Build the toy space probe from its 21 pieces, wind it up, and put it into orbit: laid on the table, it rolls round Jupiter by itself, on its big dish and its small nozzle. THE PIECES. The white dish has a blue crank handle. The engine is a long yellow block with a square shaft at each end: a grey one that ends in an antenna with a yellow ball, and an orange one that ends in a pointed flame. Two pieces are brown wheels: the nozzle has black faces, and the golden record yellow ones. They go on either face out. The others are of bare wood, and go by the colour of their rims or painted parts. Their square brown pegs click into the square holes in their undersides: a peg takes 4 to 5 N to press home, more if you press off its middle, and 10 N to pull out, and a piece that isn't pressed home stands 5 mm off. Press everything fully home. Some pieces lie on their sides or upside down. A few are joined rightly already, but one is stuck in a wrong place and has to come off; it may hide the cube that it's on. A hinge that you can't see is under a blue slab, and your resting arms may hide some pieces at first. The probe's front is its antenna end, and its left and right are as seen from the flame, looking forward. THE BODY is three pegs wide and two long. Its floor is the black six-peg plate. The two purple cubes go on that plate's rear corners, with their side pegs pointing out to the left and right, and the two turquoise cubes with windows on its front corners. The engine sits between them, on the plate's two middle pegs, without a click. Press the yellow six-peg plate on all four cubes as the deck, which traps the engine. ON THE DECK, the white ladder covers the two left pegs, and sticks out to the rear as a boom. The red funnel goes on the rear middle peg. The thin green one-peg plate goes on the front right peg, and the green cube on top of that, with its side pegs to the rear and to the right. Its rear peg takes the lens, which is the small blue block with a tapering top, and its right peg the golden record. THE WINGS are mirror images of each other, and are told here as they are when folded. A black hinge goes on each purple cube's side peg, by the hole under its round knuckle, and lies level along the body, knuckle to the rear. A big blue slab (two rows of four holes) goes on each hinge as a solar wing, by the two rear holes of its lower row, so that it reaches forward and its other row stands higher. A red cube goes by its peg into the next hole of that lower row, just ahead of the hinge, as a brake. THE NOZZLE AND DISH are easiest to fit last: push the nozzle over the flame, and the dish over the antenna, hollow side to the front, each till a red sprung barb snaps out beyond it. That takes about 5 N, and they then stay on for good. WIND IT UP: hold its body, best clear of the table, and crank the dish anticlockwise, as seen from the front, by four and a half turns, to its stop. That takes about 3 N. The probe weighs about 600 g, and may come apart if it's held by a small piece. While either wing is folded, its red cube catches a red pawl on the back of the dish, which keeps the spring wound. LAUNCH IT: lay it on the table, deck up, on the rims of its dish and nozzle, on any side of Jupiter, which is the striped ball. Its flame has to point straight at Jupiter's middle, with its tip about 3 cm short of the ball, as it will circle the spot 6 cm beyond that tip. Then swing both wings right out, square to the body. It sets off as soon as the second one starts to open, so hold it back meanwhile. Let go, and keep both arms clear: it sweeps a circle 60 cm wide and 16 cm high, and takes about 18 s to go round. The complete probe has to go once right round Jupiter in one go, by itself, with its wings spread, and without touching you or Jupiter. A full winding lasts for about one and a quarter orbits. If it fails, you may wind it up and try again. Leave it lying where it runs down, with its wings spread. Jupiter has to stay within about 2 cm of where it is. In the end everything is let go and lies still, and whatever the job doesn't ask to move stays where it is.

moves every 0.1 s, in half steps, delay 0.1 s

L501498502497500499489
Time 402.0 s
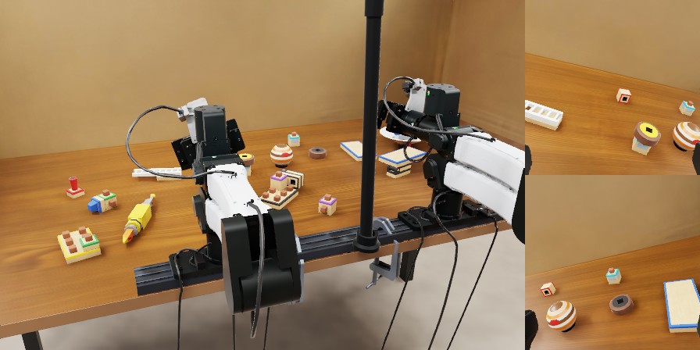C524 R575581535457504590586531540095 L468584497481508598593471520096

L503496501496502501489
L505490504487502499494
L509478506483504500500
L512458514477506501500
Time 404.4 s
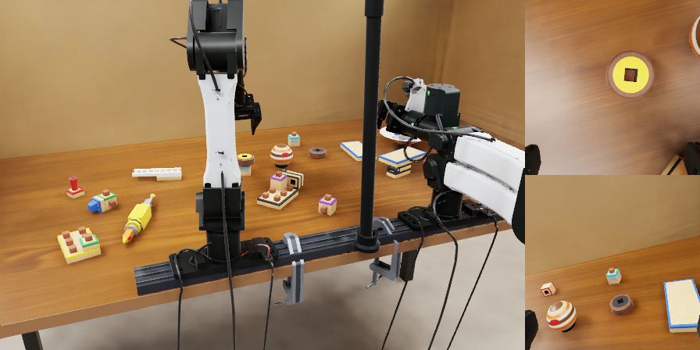C524 R575581535457504590586531540095 L483596536502593536600495508086

L515518533490510507500
L512512528495510506500
L510510525496508505500
L510508522496508505500
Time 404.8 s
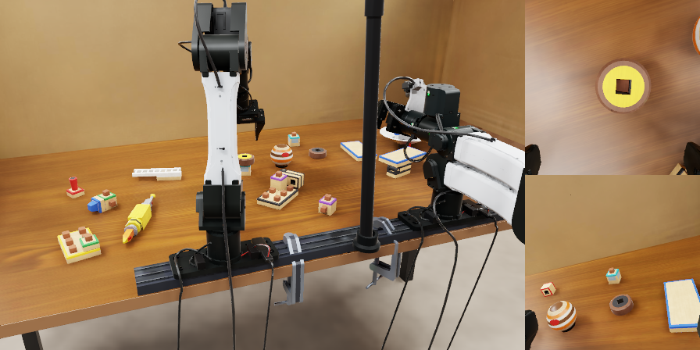C524 R575581535457504590586531540095 L485601540501596529600497504086

L509508520496508505500
L509506520496508505500
L508502519498506504500
L508502519498506504500
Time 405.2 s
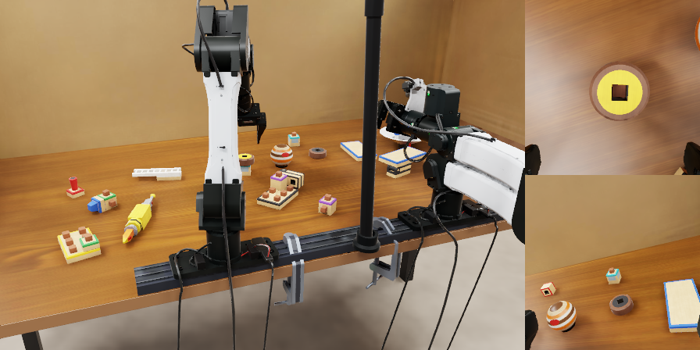C524 R575581535457504590586531540095 L486604541501597526600498503086

L508504516498506504500
L506502515498506504500
L505498514
L505494514
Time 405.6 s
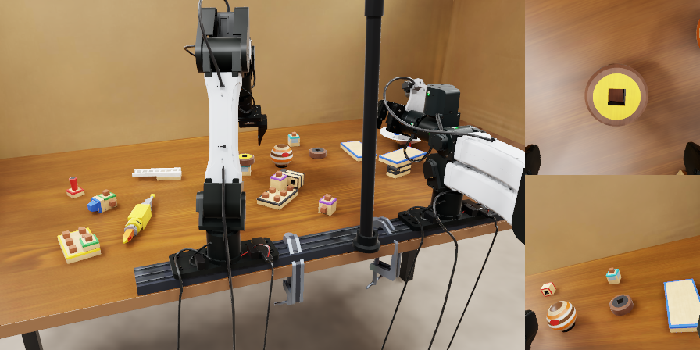C524 R575581535457504590586531540095 L486605542501597523600498502086

L505494514
L503494512
L505494511
L503494512
L503494512
L503494512
L502496511
L502496511
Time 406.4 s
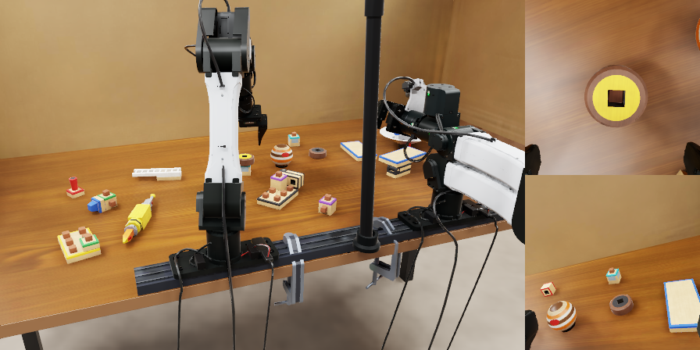C524 R575581535457504590586531540095 L487605542501597523600499501086

L503496508
L503496508
L503496508
L503496508
L503496508
L502498506
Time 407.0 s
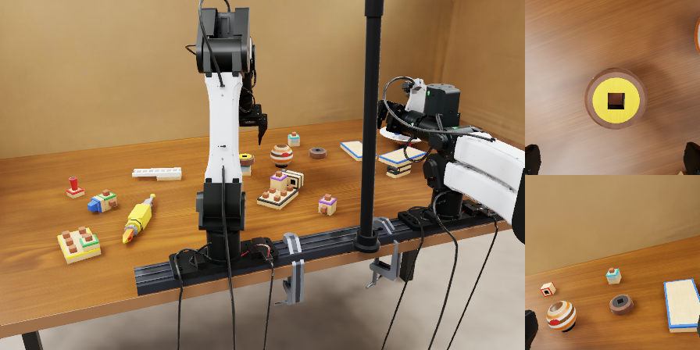C524 R575581535457504590586531540095 L487605543501597524600499500086

hold
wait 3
L501502502
L501504502
L502510506
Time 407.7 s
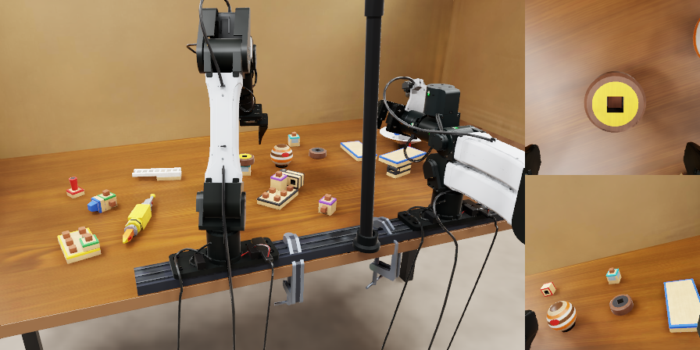C524 R575581535457504590586531540095 L487605543500597524600500500086

L501514509
L502524513
L501528516504500499500
L501534516
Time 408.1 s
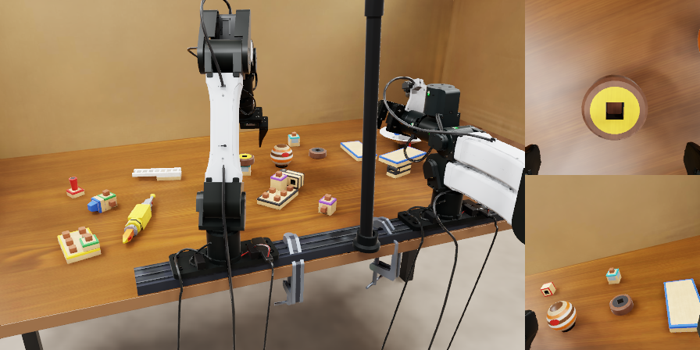C524 R575581535457504590586531540095 L487607545500597524600500499086

L502540506
L501540497
L500542490494500502500
L500538490
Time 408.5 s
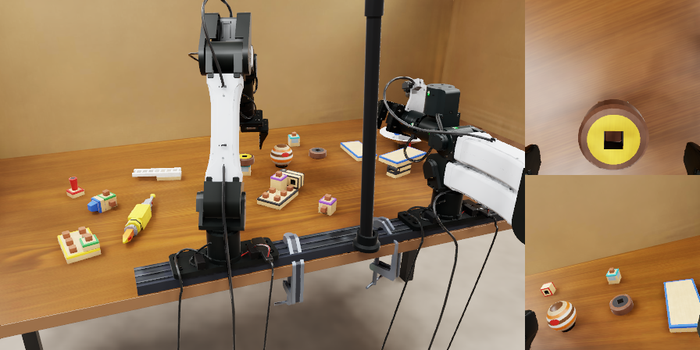C524 R575581535457504590586531540095 L487610548500596527600500499086

L500538490
L499536488
L499536488
L499536488
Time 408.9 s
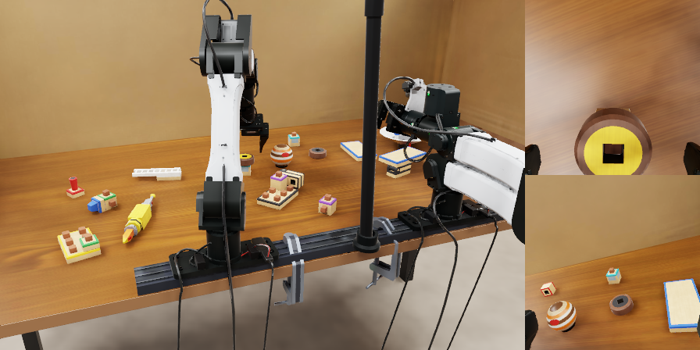C524 R575581535457504590586531540095 L487613549500596527600500499086

L498534487
L499532484
L500528486
L500524486
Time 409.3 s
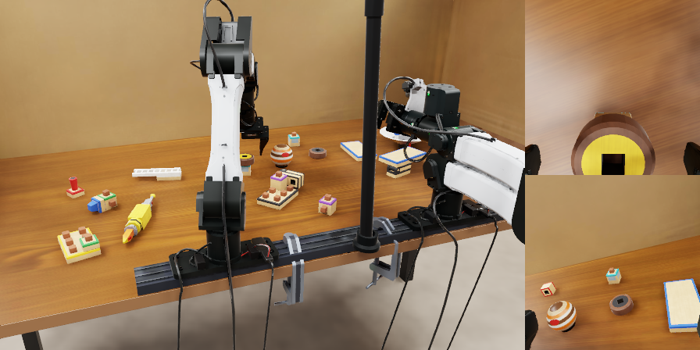C524 R575581535457504590586531540095 L487615549500596527600500499086

L500522486
L498520487
L500520486
L500520486
L498520487
L498520487
L500520486
L498520487
L500520486
L500520486
L500520486
L500520486
L499526481
L499532477493500500500
L499528477492500498500
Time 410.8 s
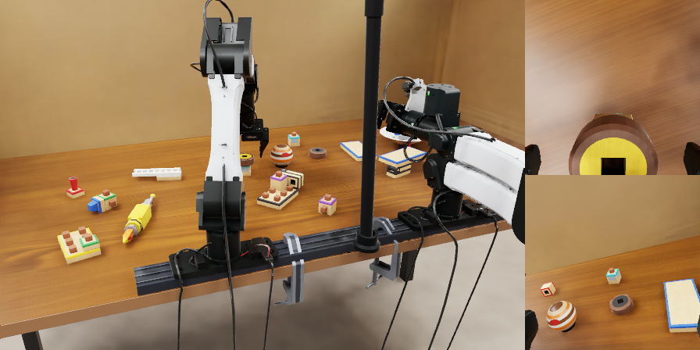C524 R575581535457504590586531540095 L487617549500597526600501499085

L499520484
L498516487
L498506494499500498500
L499496503
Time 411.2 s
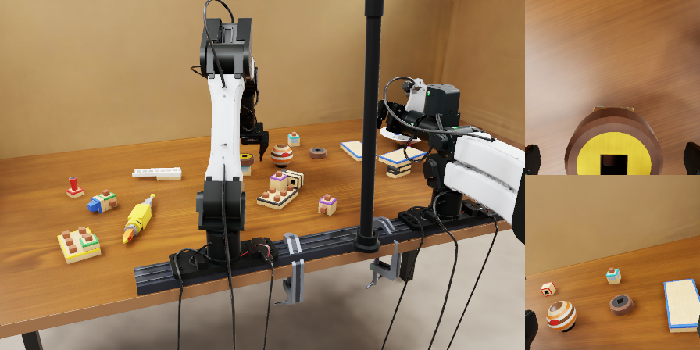C524 R575581535457504590586531540095 L487618547500597524600501499085

hold
L499496503
L501496504
L501494504
L501494504
L501494504
L501494504
L501494504
L501496504
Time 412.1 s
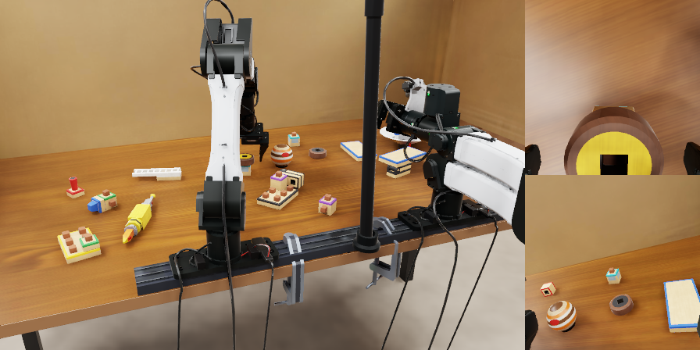C524 R575581535457504590586531540095 L487618547500597524600501499085

L499496503
hold
hold
R496496498500498500468 L498500501502500499460
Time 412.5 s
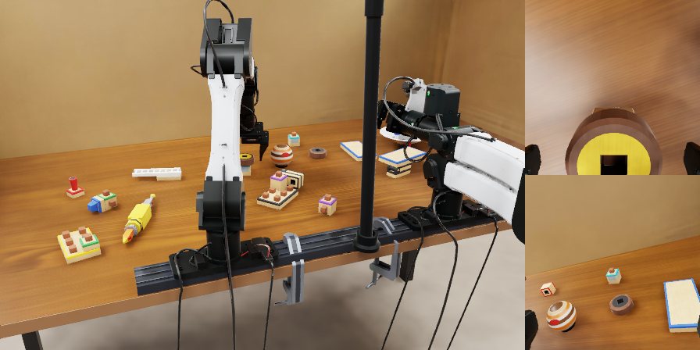C524 R575581535457504590586531540095 L487618548500597524600501499085

R492494498501494502468 L498500501502500499460
R479484495502488503484 L498500501500500500460
R466472489503480505500 L497500499500500500460
R450458480504470509500 L498500501500500500460
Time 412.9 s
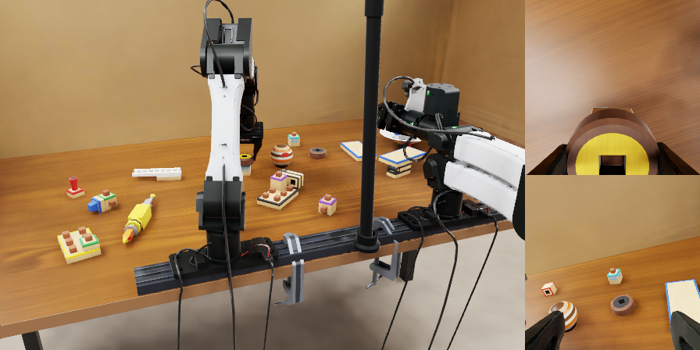C524 R574581535455504589586531542064 L487618548500597524600501499051

R435442472506460513500 L498500501502500499460
R425426464507452514500
R421426459507448514500
R443444466505462511500
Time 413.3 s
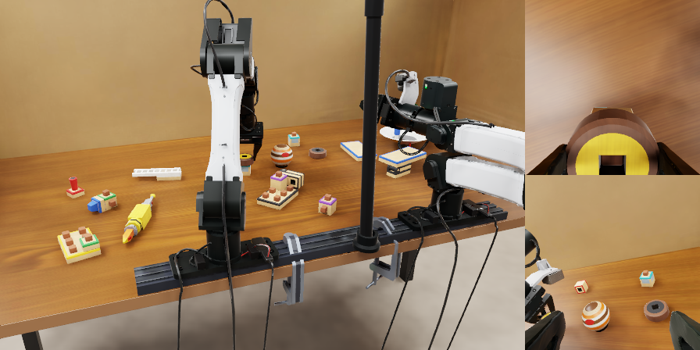C524 R565575533440500580575534556063 L487618548500597524600501499051

R444448463502460511500 L497496499
R439440460505456511500 L497490499
R430430453506448513500 L499478498
R427432446505446511500 L501466497501498497490
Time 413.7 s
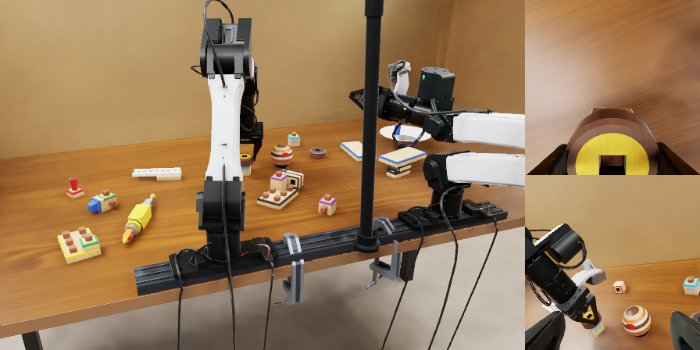C524 R557568529426496567561536570063 L487618548500597524600501499051

R431438441504444509500 L503446493503494491490
R434440438504444509500 L505428494506492484490
R438442438504444509500 L510412483510486472490
R440446437503442508500 L511398480514480464490
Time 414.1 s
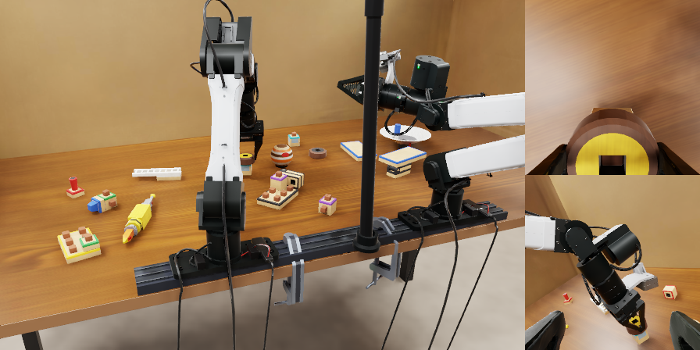C524 R547562523413491548542537583063 L488616545501598520600499498051

R445450436504442507500 L514396471513476455490
R448454434503442505500 L520408455508476451490
R451458432502442503500 L527422443500476447490
R454460429504442502500 L529428436497476446490
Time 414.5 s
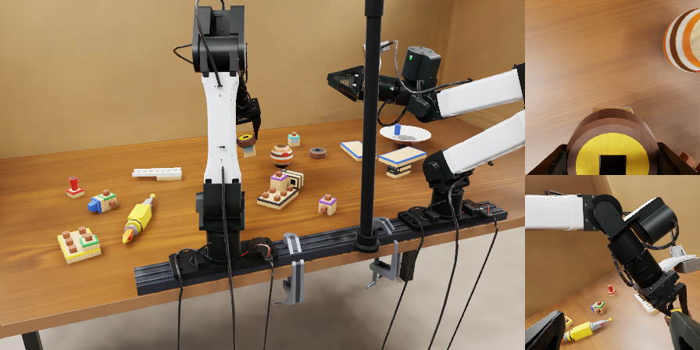C524 R538556516404488523517536591063 L489602542517595527598481507051

R459464433504446502500 L531426438498476443490
R462470437506450501500 L532422437498476443490
R466474446504460499500 L534418436499478442490
R466478453504466499500 L536418432498480441490
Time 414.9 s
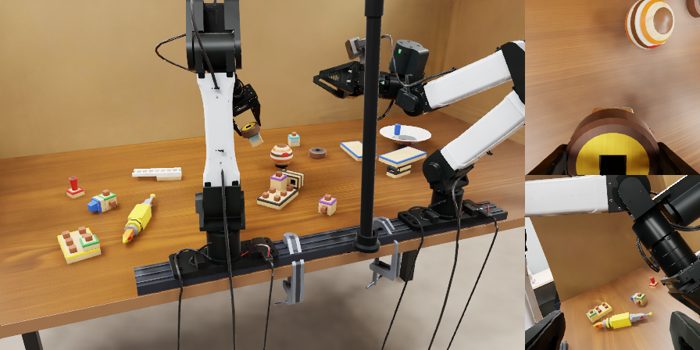C524 R531553508401487497493536593063 L492592534536589529589458518051

R472474463507476503500 L538416431498482441490
R476476475505486504500 L538416431497482442490
R486478483505492504500 L531440450497488456490
R490476490506496505500 L530440448496488455490
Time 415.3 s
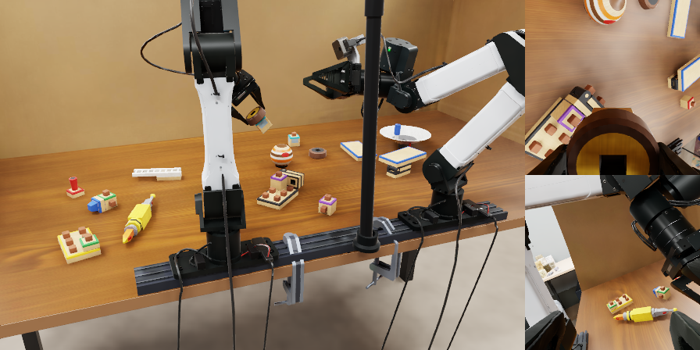C524 R525552502402489483480538591063 L496579524556576534572436526051

R493476493506498505500 L530438441493488451490
R492478496506498505500 L523448448495490460490
R494478499506500505500 L526436449500490457490
R497478499506500505500 L527436440496490452490
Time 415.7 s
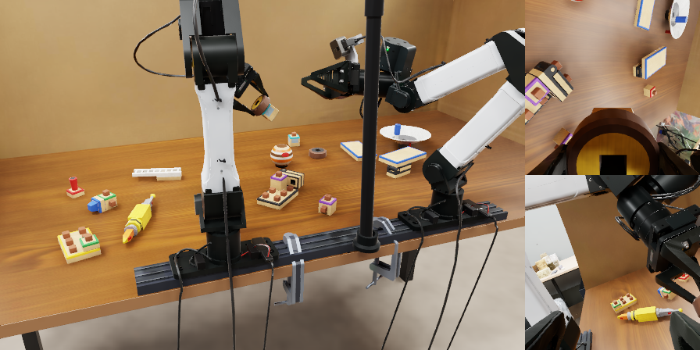C524 R524552501402490481479538590063 L499571518567565536558424530051

R496478498506500505500 L524448447495492457490
R496478498506500505500 L528438445497494456490
R496478498506500505500 L527436440496494452490
R497476499506500505500 L523446445495496457490
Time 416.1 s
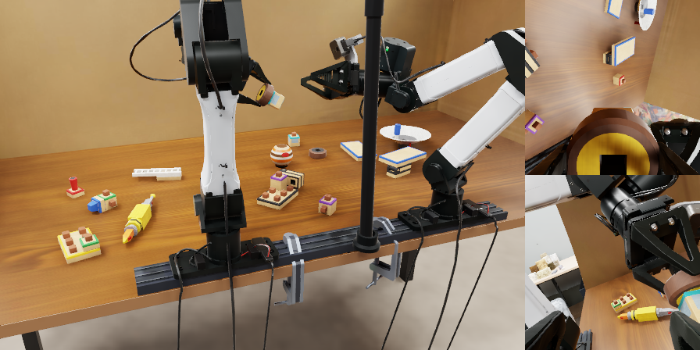C524 R524552501402490481479538590063 L502564511575553539542415533051

R497478499506500505500 L523446448496496459490
R499482498505500504500 L521452452496498462490
R499486498 L519456453496498462490
R499486498505500504500 L516462460497498468490
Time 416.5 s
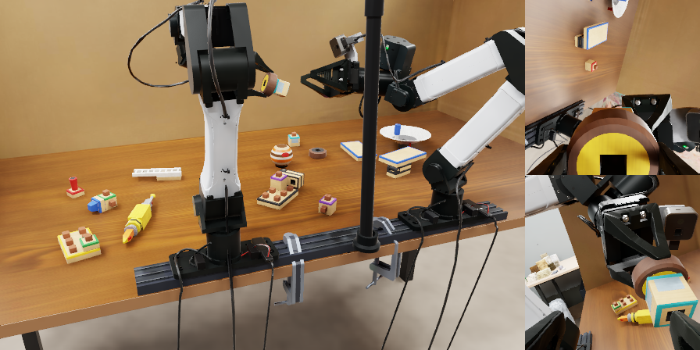C524 R524551501402489481478537590063 L504556505582540541527410534051

R499486498505500504500 L516468463497500471490
R499488498 L512472468496500473490
R499488498 L511476470496500476490
R499488498 L510478472497500478490
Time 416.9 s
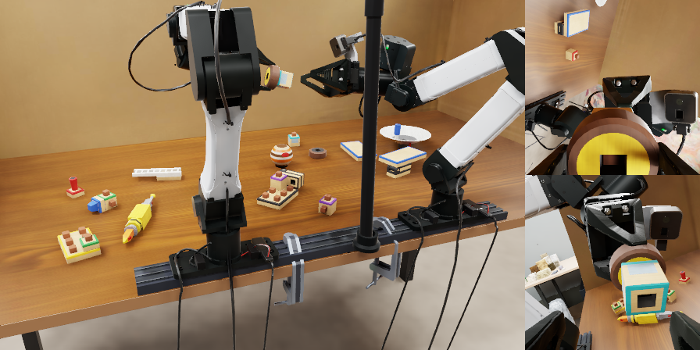C524 R524551501402489481478537590063 L505552501585532542518408534051

R499488498 L510480472496500481490
R499488498 L508484476496500483490
R499488498 L509486477496500483490
R499488498 L507486478498500482490
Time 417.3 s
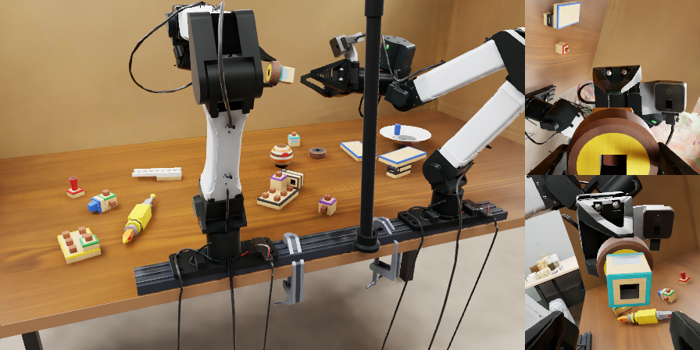C524 R524551501402489481478537590063 L506550499587528542513407534051

R499488498 L505488479497500485490
R500488500 L506490484498500487490
R500492500 L505494487498500489490
R500496500 L505494487499500491490
